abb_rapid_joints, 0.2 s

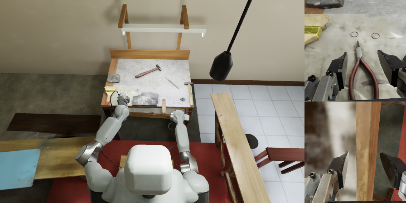R joints -32 86 21 73 94 10 70, 673 -196 -118, 50 -2 -87, -87 3 -50, 49. L joints 19 -60 12 -82 -71 33 -46, 751 246 36, 81 12 -58, 15 -99 0, 43. Camera -132 -18 1259, 57 2 -82, 3 -100 0
T_ROB_R: MoveAbsJ [-32.1,85.8,21.4,72.6,94.1,10.2,70.3], vmax, fine, tool0;
T_ROB_R: g_MoveTo 49.2;
T_ROB_L: MoveAbsJ [19.0,-59.7,12.2,-81.7,-71.0,33.1,-46.4], vmax, fine, tool0;
T_ROB_L: g_MoveTo 43.1;

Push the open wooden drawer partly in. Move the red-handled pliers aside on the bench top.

T_ROB_R: g_MoveTo 48.3;
T_ROB_L: MoveAbsJ [18.8,-59.8,12.7,-80.6,-70.6,32.6,-45.6], vmax, fine, tool0;
T_ROB_L: g_MoveTo 42.2;
